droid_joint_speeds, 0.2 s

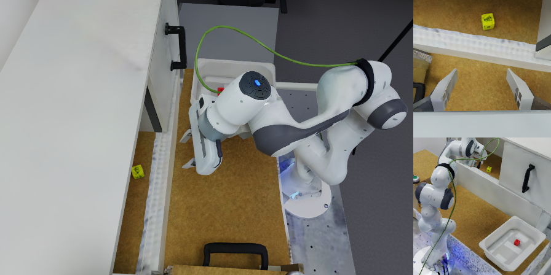R joints 38 -27 -18 -112 -15 115 59, 510 109 418, 48 8 -87, 16 -99 0, 79. Camera 452 422 1139, 0 -45 -89, -100 -3 2

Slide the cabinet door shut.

[0.02, 0.00, -0.02, 0.00, 0.00, 0.00, 0.00, 0.00]
